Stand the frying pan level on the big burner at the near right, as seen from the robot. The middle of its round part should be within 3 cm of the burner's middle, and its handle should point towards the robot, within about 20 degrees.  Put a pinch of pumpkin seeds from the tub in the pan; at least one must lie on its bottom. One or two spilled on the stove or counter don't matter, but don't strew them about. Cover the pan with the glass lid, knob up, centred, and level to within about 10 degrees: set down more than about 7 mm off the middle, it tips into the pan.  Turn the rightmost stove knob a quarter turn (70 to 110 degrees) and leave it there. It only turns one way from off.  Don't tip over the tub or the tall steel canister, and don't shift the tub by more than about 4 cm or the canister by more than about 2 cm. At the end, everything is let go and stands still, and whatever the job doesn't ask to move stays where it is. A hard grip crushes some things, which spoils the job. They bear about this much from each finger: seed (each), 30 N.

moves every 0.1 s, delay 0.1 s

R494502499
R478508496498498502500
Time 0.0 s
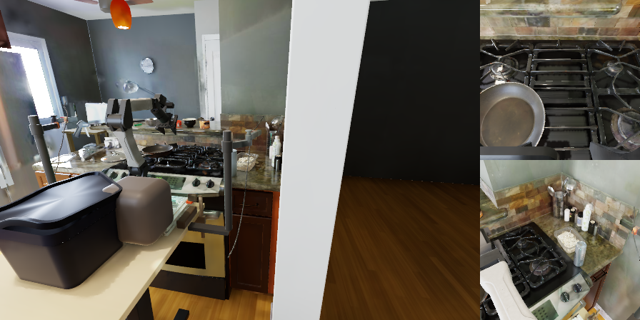C519 R396570588515565575598497483074

R459516490496497503500
R440527480493496504500
R433537469491497503500
R438541461490499502500
R450539458490501501500
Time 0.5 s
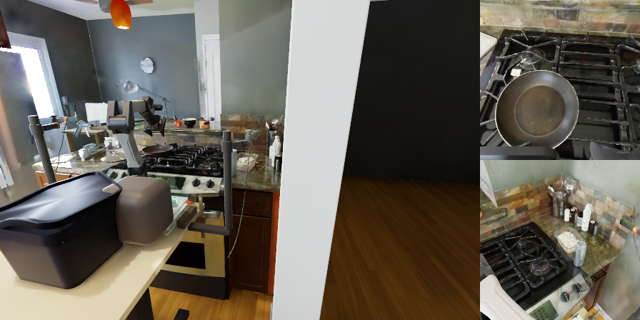C519 R374574584504566575600499495074

R466534462491504499500
R483526471493506498500
R498519481495507498500
R507515488496507498500
R508512491496505498500
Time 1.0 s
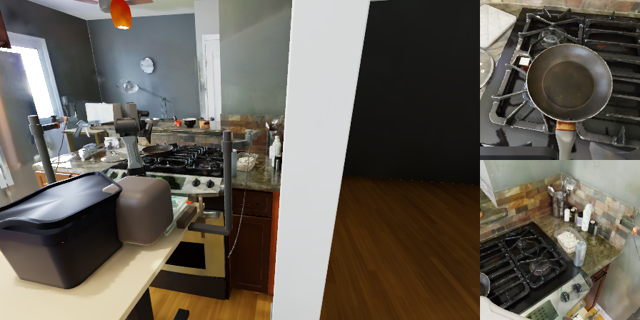C519 R360581575501570572600500498074

R507512492495504498500
R506513492495503498500
R506513492495502498500
R505512493496502498500
R503508495497501498500
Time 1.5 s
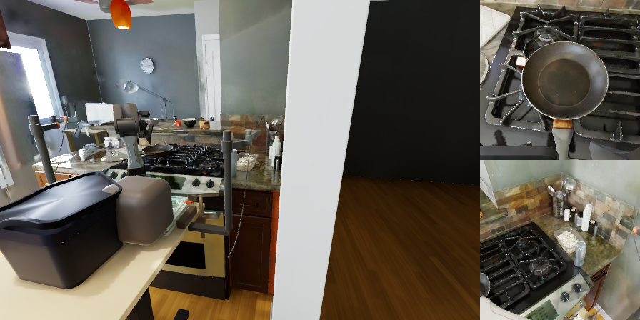C519 R361582574504571571600500495074

R502503498
hold
hold
hold
R500513508507501499493
R500525516514502498493
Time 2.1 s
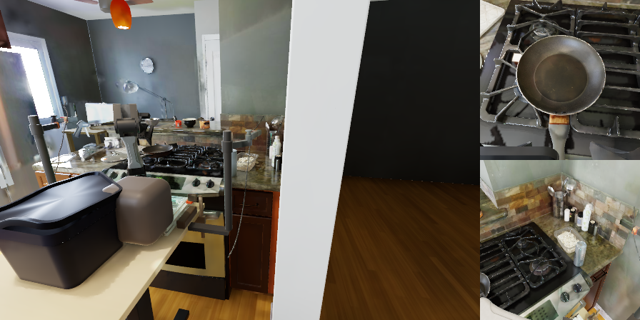C519 R362584573506572569600498493072

R500524517514502499500
R497517523518502499496
R494504530522502501492
R494504529522501501500
R495501524518501501500
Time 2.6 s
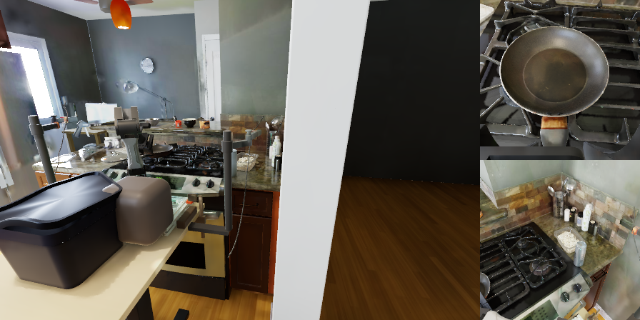C519 R364599574512564576599495489059

R495497521515500501500
R494496518512499501500
R494499514509499501500
R495503510506499500500
R495504508504498500500
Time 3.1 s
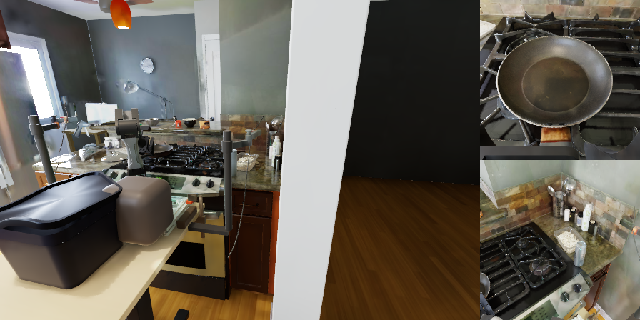C519 R364602578513555583599497487060

R496504507504498500500
R496504507504498500500
R496504506503498500500
R496502506503499500500
R496499506503499500500
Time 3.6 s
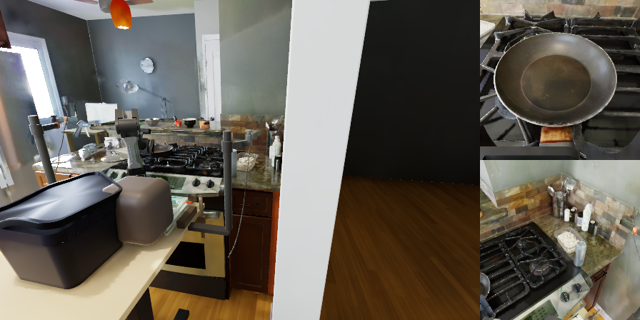C519 R363605579512554583599497487060

R497498505503499500500
R497498505
R497498504
R497499503
R498499502
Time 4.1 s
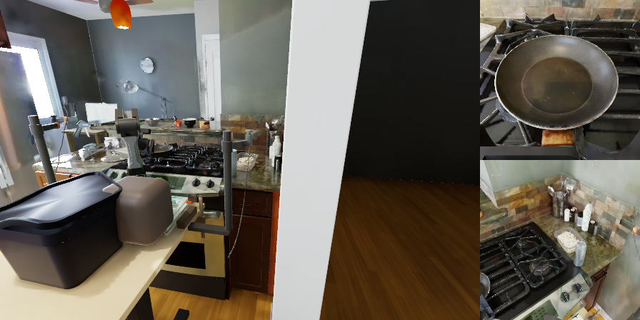C519 R363605580512552585599498487060

hold
hold
hold
hold
R500501499499500500460
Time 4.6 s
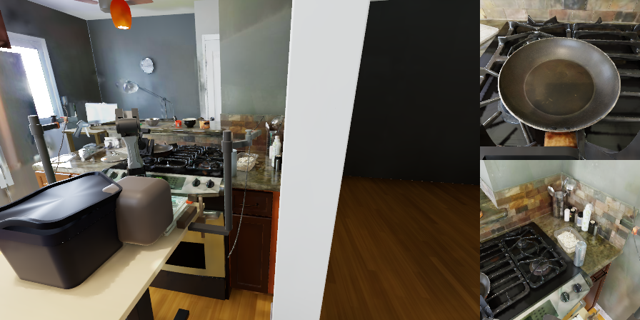C519 R362604580512551585599497488060

R500501499499500500460
R500501499499500500460
R501500499499500500467
R501501499499500500467
R501501499499500500467
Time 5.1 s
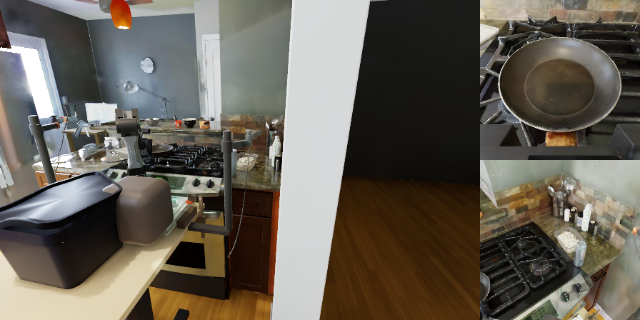C519 R362604580511551585599497488034

R500485499503500499490
R500470499507500499490
R501455500511500498490
R501441504515500498490
R500444510516501499490
R499448515517503502490
R499456516515503503490
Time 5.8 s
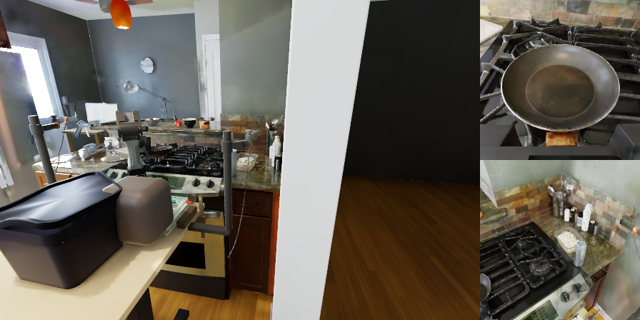C519 R363600576511551585599492492033

R499461515514503503490
R498461515514503504490
R498461515514503504490
R498463515514503504490
R497469513512502504490
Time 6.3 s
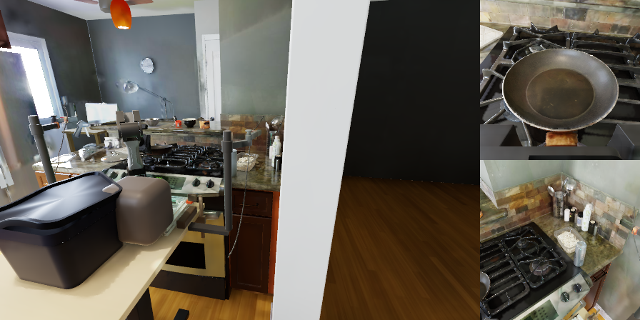C519 R363596577513548587599492490033

R497479510509501504490
R496488507506500503490
R497495504503500502490
R497498503
R498500502
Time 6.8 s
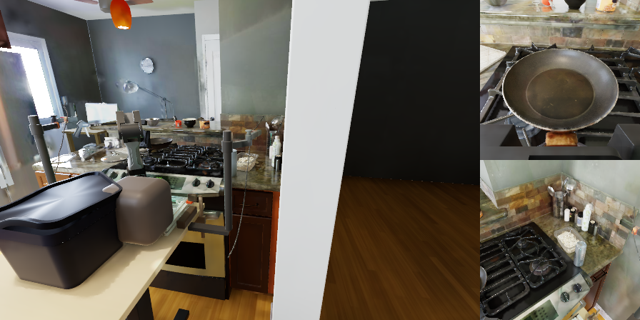C519 R363590580513540591599495488033

hold
R499502500
R499503500
R499503500
R500503500
R500502500
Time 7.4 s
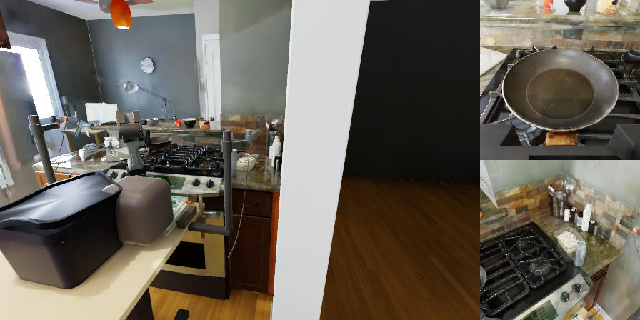C519 R362589580513539591599496488033

hold
hold
R515502496499501500490
R530501493500503500490
R540502490499504500490
R545506486498504499490
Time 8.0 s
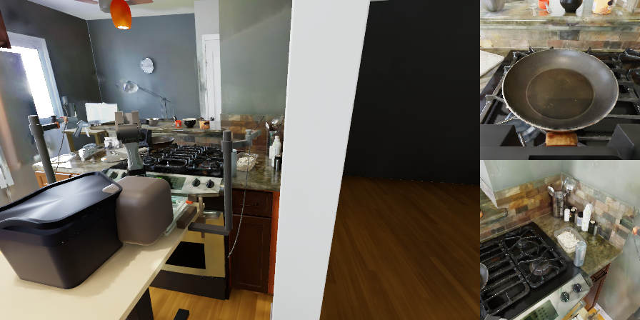C519 R367588580515538591599498484033

R542514484495501498490
R537521483493499498490
R536523482492498498490
R534521483492497499490
R532519484493496500490
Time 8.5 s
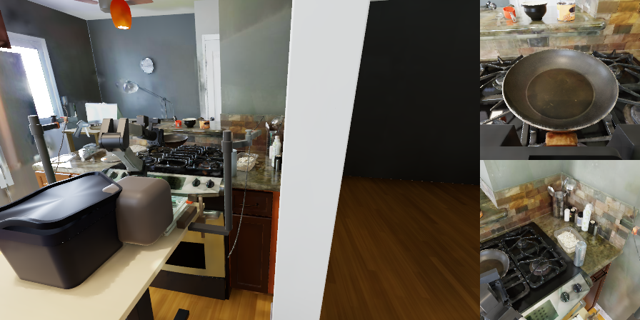C519 R388586577527536589596498472033

R530516485494496500490
R528516486495495501490
R526516487495495501490
R527515488496495501490
R527515490496494502490
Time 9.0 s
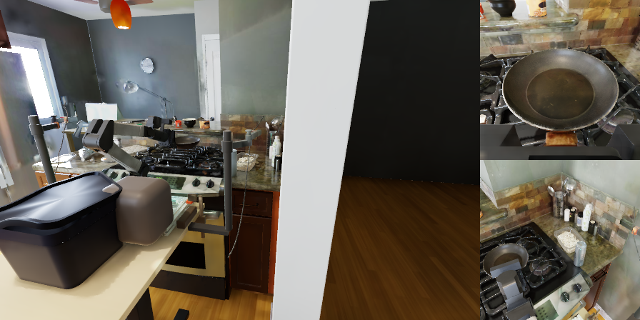C519 R407587571535538586593497464033

R526513493497494502490
R528508495499494501490
R529500498502494500490
R530493501504494498490
R533487502505495497490
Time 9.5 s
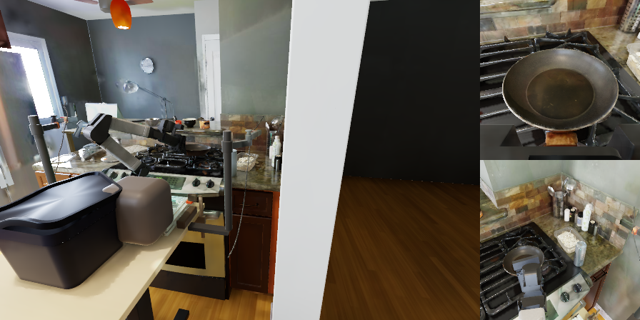C519 R422595565538547580590499457033

R535484504506494496490
R535485503506495496490
R533494503505495497490
R527501503504494498490
R516503504504493498490
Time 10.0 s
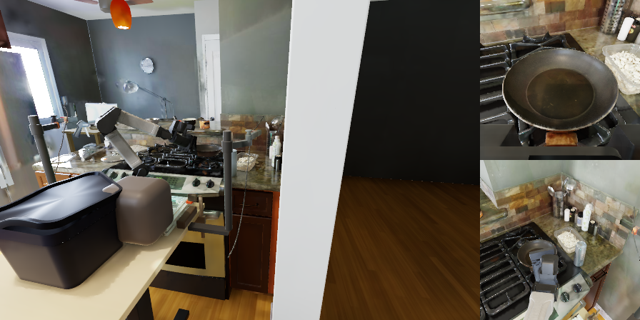C519 R439595562543546578588499452033

R505507506503493499490
R498507508503492498490
R495509508503492499490
R493514506502492500490
R490517504502493501490
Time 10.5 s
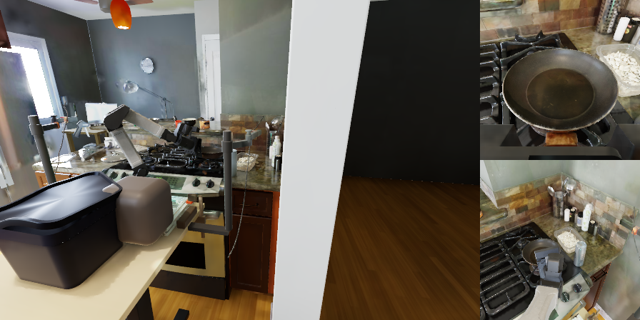C519 R445598562544545578588497452033

R488519502501493502490
R488515502501493503490
R489513503501494503490
R488514502500494503490
R488517501500494503490
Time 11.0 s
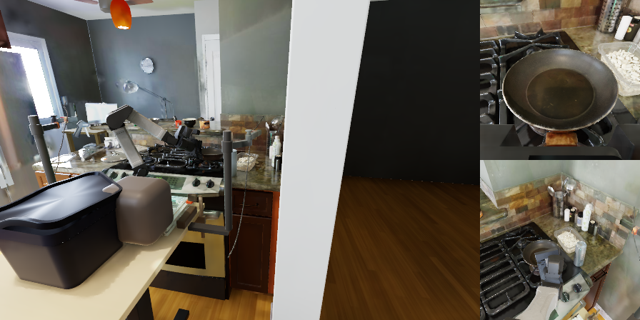C519 R445601563544545578588496453033

R487518500499494504490
R486517500499494504490
R485516500499494505490
R485516499499495505490
R485516498499495505490
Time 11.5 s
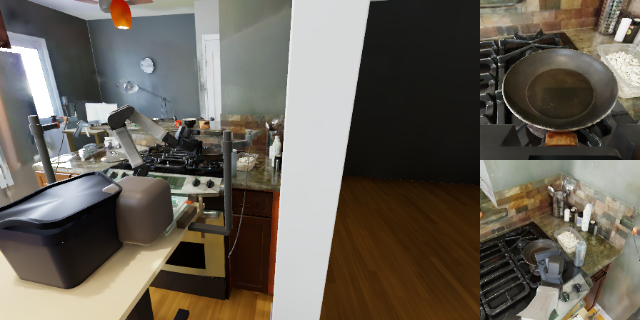C519 R446601563544544578588495453033

R485516498499495505490
R485515498499495506490
R486514499498495506490
R489512498498497505490
R492511497498499505490
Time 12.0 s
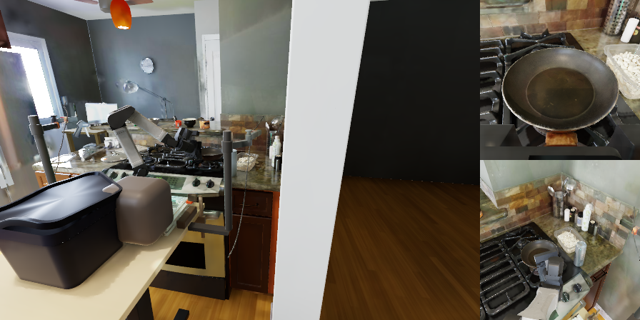C519 R444603564540543581590496457033

R494510496498500505490
R495509496498500504490
R496508496498501504490
R497507497498501503490
R498506497498501503490
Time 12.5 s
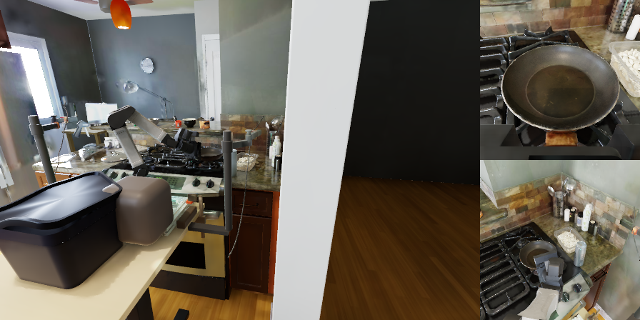C519 R443604564538544581591498458033

R499504498
R499503498
R500503498
R500503498
R500503499
R500502499
R500502499
R500502499
R500502499
R500502499
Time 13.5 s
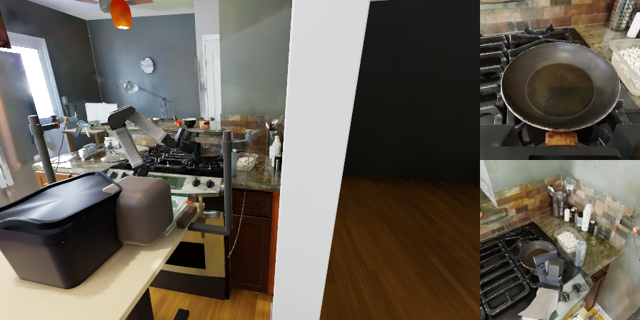C519 R442604564538545581591498459033

R500502499
R500502499
R500502499500501501524
R500502499500501501524
R500502499500501500523
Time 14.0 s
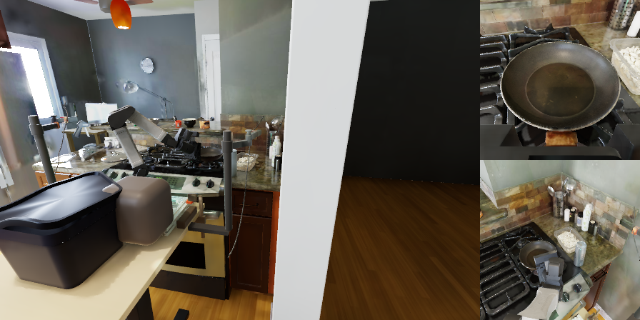C519 R442605563537547580591500458043

R502497500500500497500
R505492501501499494500
R505492501501499494500
R504493501501499494500
R504493501501499495500
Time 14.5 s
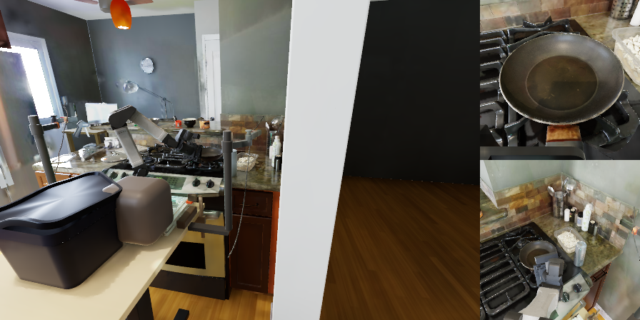C519 R441607563536549579590502457057

R502473499500501496500
R500454496498503498500
R506444498497506500500
R513444501496507502500
R520473505494509507493
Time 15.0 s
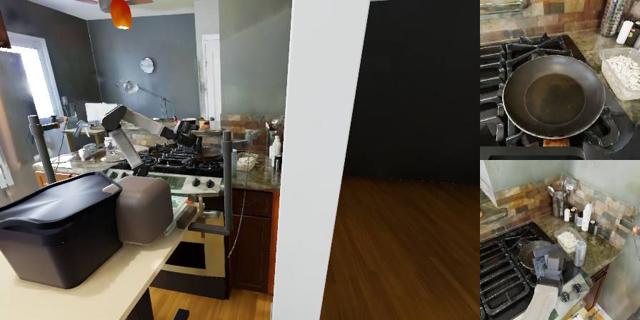C519 R445591563543545578589495454057

R523499508492510511493
R523516510491509513500
R526516512492510512496
R531506515495510509495
R535499517497510506500
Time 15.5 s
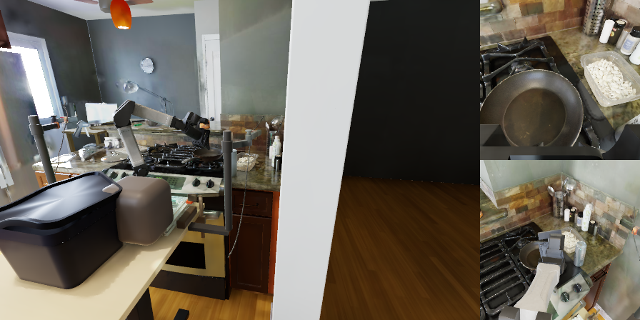C519 R457587566548553570583497445043

R537499518497511505496
R536503518496511506494
R536506519496511507500
R523507514497508506500
R523509513497509506494
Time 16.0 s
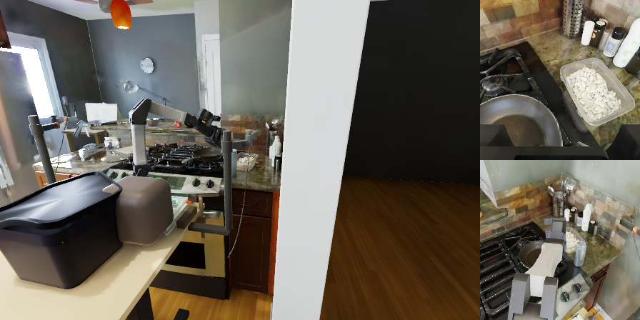C519 R474585573556556561575497434041

R525511514497509507495
R531511518497510507500
R533515518497510507500
R531519517497511507500
R525520515497510507500
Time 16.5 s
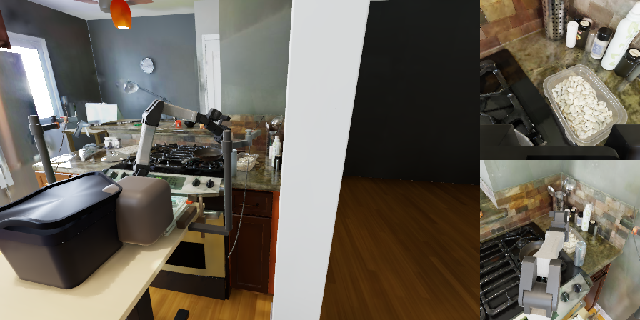C519 R488587578561559553567497426034

R526523515497510507495
R525525514497510508495
R525525515497510507500
R520525512497509507500
R514524510497508507500
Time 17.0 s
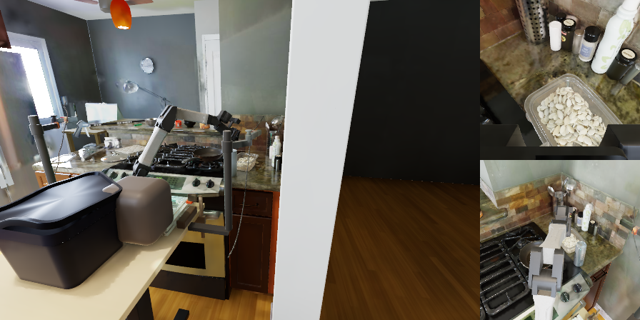C519 R502592583565562544558497418030

R509521509498507506500
R507519508498505506500
R504518508498504506500
R503518508499503505500
R501518507499503505500
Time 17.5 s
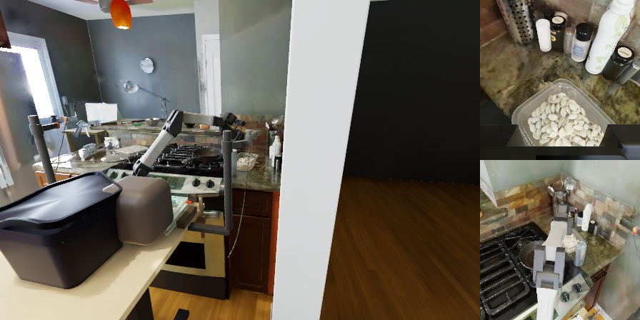C519 R508595585567564538551497414030

R500519507498503505500
R502518508498503505500
R501517508499502505500
R498516507499501505500
R495515506499501505500
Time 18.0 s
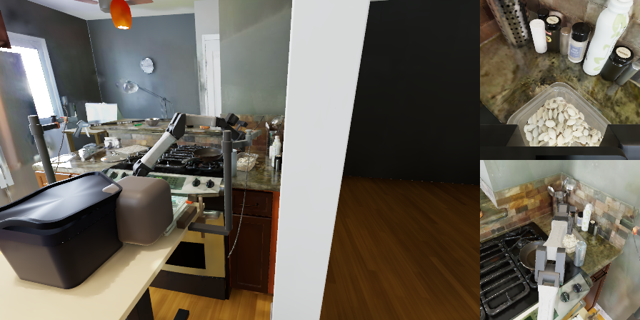C519 R511597586567565536549497413030

R494514506499500504500
R494514506499500504500
R494514506499500504500
R494513506499500504500
R495512505499500503500
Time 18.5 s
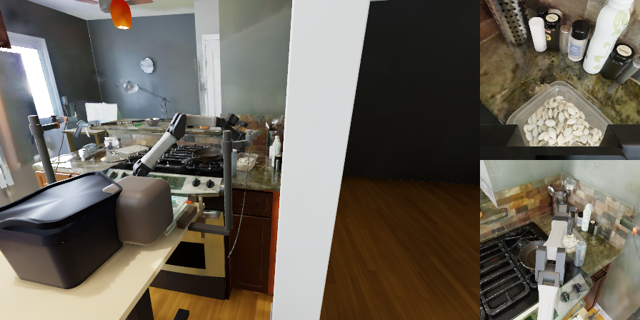C519 R511598586567566535548498412030

R496508504
R498504501
R500500500
hold
hold
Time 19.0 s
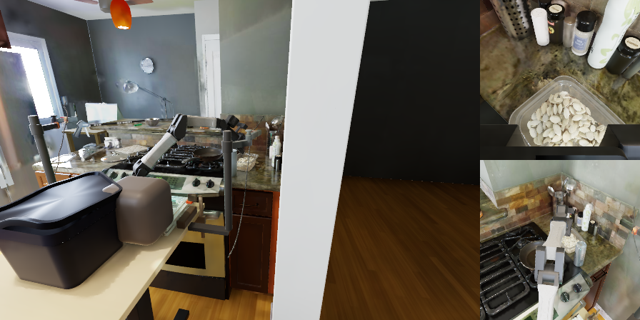C519 R510600587565568535548498413030

R511504508502499498500
R520507515503499496500
R520507516503498496500
R511513510501498499500
R504514505
R502508503500498500500
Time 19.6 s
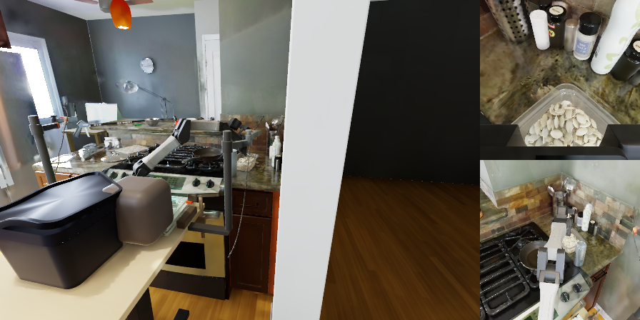C519 R515605591566566535548498412030

R502509503500498500500
R501512503500498501500
R501514503
R501511503
R501509503500498500500
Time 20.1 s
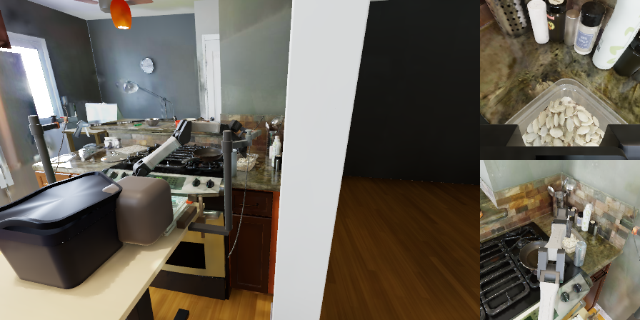C519 R514608590565568534548498412030

R501510503
R501512503500498501500
R501514503
R500515502499498502500
R501509503
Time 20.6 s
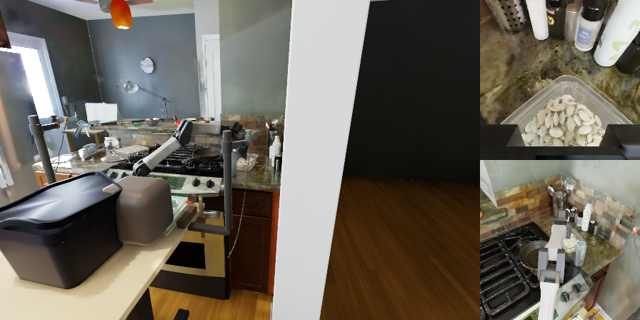C519 R514611591564569534548498412030

R501503503
R501500502
R499502501
R499502501
R499502501
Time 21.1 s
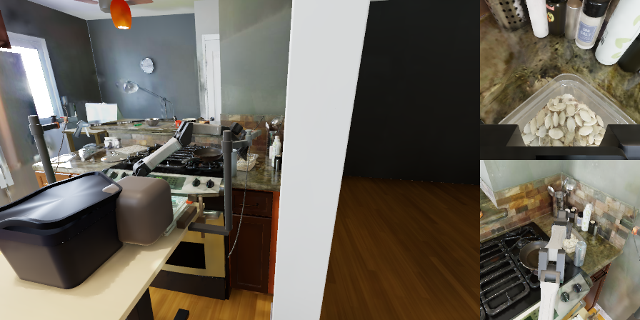C519 R515612591564569534548498413030

R499502501
hold
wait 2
R500501500500500500495
R500501500500500500495
R500501500500500500491
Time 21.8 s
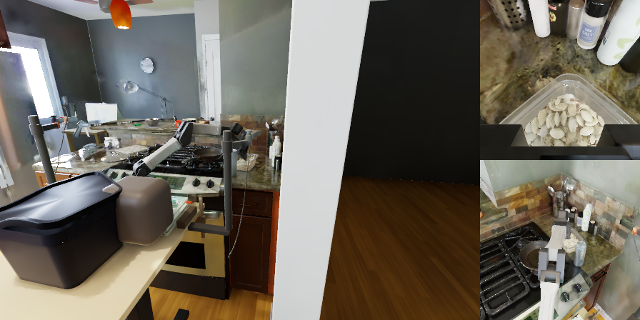C519 R515612591563569535549498413024

R500501500500500500493
R500501500500500500495
R501501499500501500496
R501501499500501500493
R501501499500501500495
